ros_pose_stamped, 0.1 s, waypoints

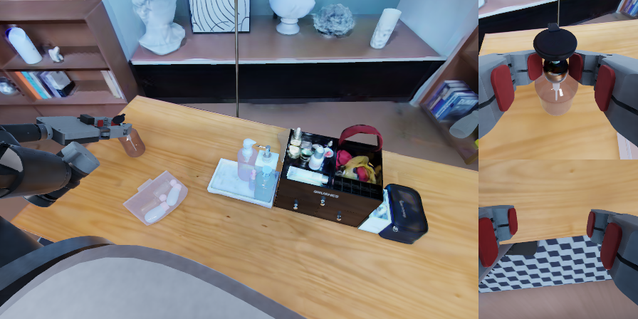R 335 -435 281, -2 -1 -100, -4 -100 1, 106. L 463 743 163, 81 -5 -58, -8 -100 -2, 32. Base. Head 27 52. Camera 73 36 790, 55 28 -79, 45 -89 -1
right_pose: {position: {x: 0.3353, y: -0.4351, z: 0.2810}, orientation: {x: 1.000, y: -0.022, z: -0.008, w: 0.006}}
right_gripper: {position: 0.1055}
left_pose: {position: {x: 0.4634, y: 0.7435, z: 0.1632}, orientation: {x: 0.888, y: -0.039, z: 0.458, w: 0.008}}
left_gripper: {position: 0.0318}
base: {forward: 0.0000, left: 0.0000, turn_left: 0.000}
head: {pan: 0.464, tilt: 0.901}

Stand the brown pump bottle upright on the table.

right_pose: {position: {x: 0.3345, y: -0.4356, z: 0.2806}, orientation: {x: 1.000, y: -0.024, z: -0.009, w: 0.006}}
right_gripper: {position: 0.1051}
left_pose: {position: {x: 0.4648, y: 0.7443, z: 0.1646}, orientation: {x: 0.887, y: -0.041, z: 0.459, w: 0.010}}
left_gripper: {position: 0.0312}
head: {pan: 0.460, tilt: 0.899}
